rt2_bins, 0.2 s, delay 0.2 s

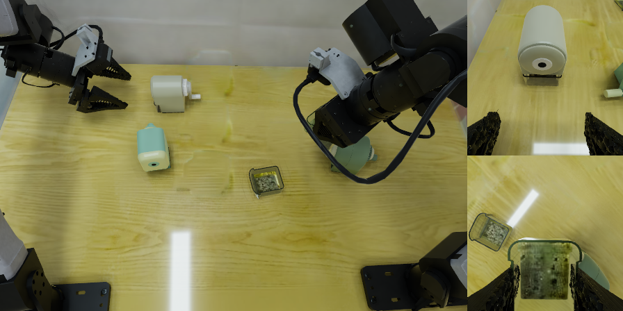R 241 -156 138, 26 23 -94, 61 -79 -3, 45. L 396 213 52, -1 -83 -56, -100 0 1, 73. Camera -40 31 590, 46 -6 -89, -6 -100 3

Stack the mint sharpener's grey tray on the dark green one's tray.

0 112 128 109 122 135 135 161 128 128 128 128 128 128 56
